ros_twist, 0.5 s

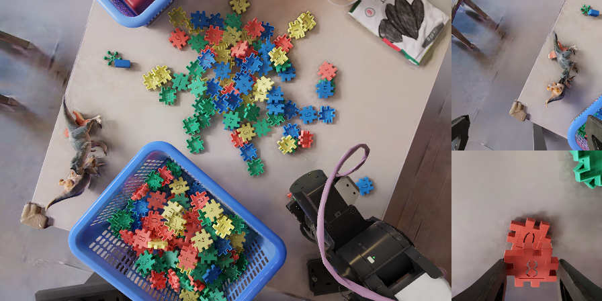R 177 -208 42, -2 -1 -100, -82 -57 2, 37. L 270 352 314, 48 1 -88, -1 -100 -1, 90. Camera 350 -29 550, -7 -5 -100, -12 -99 6

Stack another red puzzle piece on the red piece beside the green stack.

right_twist: {linear: {x: 0.003, y: -0.001, z: -0.011}, angular: {x: 0.00, y: 0.00, z: 0.00}}
right_gripper: {position: 0.030}
left_twist: {linear: {x: 0.000, y: 0.000, z: 0.000}, angular: {x: 0.00, y: 0.00, z: 0.00}}
left_gripper: {position: 0.090}
